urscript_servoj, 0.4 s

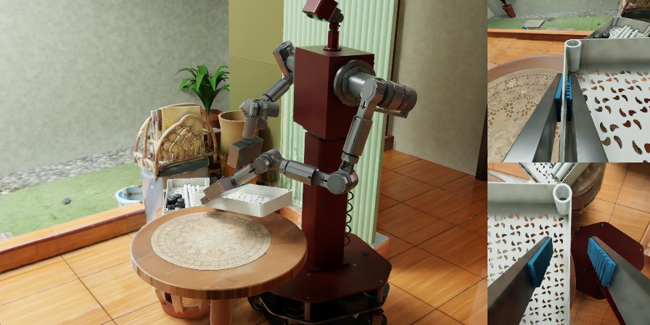R joints 151 -111 13 69 48 -110 -39, 326 -79 96, 11 -19 -98, -86 -52 0, 44. L joints -106 -92 143 -85 -13 43 9, 489 9 73, 46 -64 -62, -85 -52 -9, 4. Camera 950 1678 847, -32 -88 -34, -94 34 0
servoj([2.6387, -1.9328, 0.2231, 1.2063, 0.8433, -1.9192, -0.6886]) # right
rq_move(104) # right
servoj([-1.8454, -1.5980, 2.4933, -1.4772, -0.2296, 0.7576, 0.1565]) # left
rq_move(241) # left

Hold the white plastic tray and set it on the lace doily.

servoj([2.6728, -1.9435, 0.2653, 1.2376, 0.8658, -1.9760, -0.6726]) # right
rq_move(103) # right
rq_move(255) # left
